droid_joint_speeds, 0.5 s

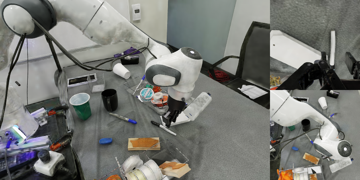R joints -33 47 5 -88 4 127 -141, 600 -305 62, -6 15 -99, -95 -31 1, 38. Camera 246 -734 615, 34 75 -56, 89 -46 -7

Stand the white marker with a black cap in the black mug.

[-0.02, 0.05, 0.02, 0.05, -0.01, 0.00, -0.07, 0.57]
